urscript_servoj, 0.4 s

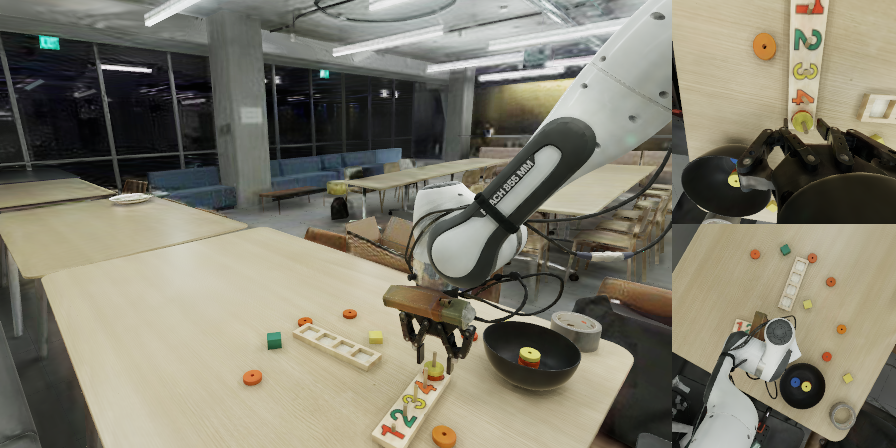R joints -2 9 1 -134 -2 143 81, 508 -7 41, -3 0 -100, 99 16 -3, 52. Camera 198 563 485, 68 -68 -26, -71 -70 -2
servoj([-0.0309, 0.1605, 0.0173, -2.3464, -0.0292, 2.5002, 1.4183])
rq_move(99)

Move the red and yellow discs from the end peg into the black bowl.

servoj([-0.0298, 0.1788, 0.0154, -2.3734, -0.0404, 2.5761, 1.4275])
rq_move(98)
